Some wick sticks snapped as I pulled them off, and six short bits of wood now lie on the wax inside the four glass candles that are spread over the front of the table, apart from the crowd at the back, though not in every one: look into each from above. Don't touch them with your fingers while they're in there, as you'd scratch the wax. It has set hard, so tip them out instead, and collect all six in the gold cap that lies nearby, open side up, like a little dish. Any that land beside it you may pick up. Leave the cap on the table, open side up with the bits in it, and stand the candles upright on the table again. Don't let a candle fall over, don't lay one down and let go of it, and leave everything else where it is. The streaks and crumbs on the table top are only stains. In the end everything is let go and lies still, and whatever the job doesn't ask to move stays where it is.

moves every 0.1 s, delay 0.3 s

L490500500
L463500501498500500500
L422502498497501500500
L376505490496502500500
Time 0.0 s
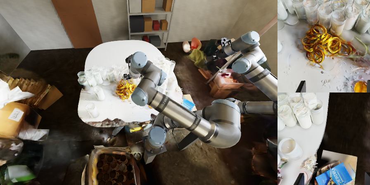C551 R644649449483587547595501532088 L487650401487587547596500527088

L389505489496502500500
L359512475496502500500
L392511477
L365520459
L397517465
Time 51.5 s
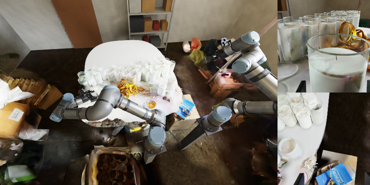C551 R644649449483587547595501532088 L394730432571526566568500427087

L490481489487500514500
L490481490486500514500
L491479491486500514500
L493479492487500514500
L494478494489500512500
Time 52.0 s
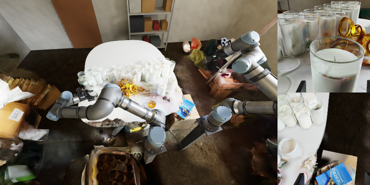C551 R644649449483587547595501532088 L390726428568538563568500427087

L495478494491500510500
L497481496494500507500
L498483497496500504500
L499488498497500502500
L500492498
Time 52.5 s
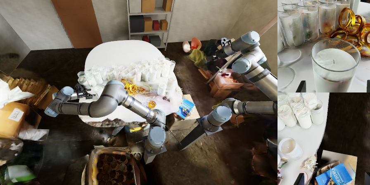C551 R644649449483587547595501532088 L388720426562554557568500427087

L500495499
L500497499
L500498500
L500498500
L500498500
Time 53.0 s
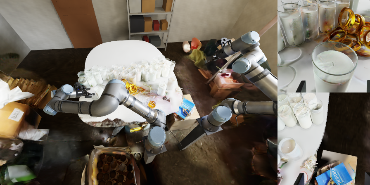C551 R644649449483587547595501532088 L388717426560557556568499427087

hold
hold
hold
hold
hold
hold
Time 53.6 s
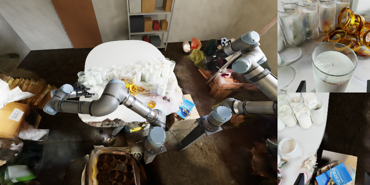C551 R644649449483587547595501532088 L388716426560558555568499427087

L506495504501501502500
L522480516504503506500
L546459531508506512500
L575438545512510518500
L603423553516514523500
L588436543513512519500
L603435541515513520500
L608439535515513520500
L587454526512510516500
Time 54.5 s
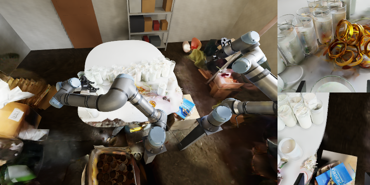C551 R644649449483587547595501532088 L403703435556561556562515423087

L586459521512510515500
L569470515509508512500
L549480509507506508500
L532488506504504505500
L518494503502502502500
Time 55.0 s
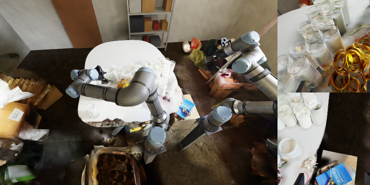C551 R644649449483587547595501532088 L431686445551563558547536420087

L509498501
L504500500
L502500500
hold
hold
